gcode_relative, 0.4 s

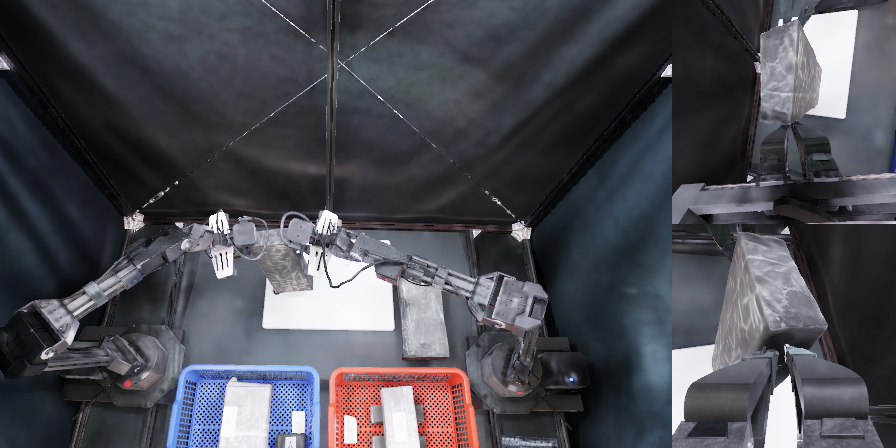R 257 75 246, 33 65 -69, 94 -23 24, 0. L 251 205 208, 27 -49 -83, -96 -21 -19, 0. Camera -211 -1 1255, 46 -2 -89, 1 -100 3

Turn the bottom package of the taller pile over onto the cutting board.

T1 G91 G1 X30.4 Y-45.3 Z-0.7 A-2.8 B-6.7 C-0.5 S0.0
T2 G91 G1 X29.4 Y-49.3 Z1.0 A-0.8 B-8.0 C-0.2 S0.6
